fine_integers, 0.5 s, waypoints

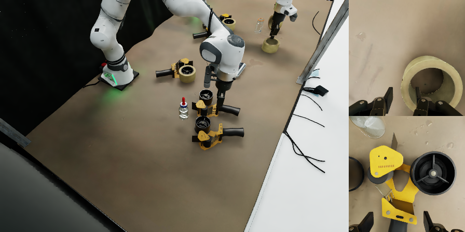R 640 -468 86, -7 -3 -100, -37 93 0, 81. L 700 275 74, -1 0 -100, 35 -94 0, 40. Camera 851 -1134 867, -37 48 -80, 84 54 -6
63981,-46780,8564,5784,-30140,191,8095,70050,27508,7439,-30878,-5641,188,4022

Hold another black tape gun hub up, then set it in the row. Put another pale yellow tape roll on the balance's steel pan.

63946,-46649,6013,5782,-30136,226,4098,70274,27457,5431,-30950,-5515,1,52
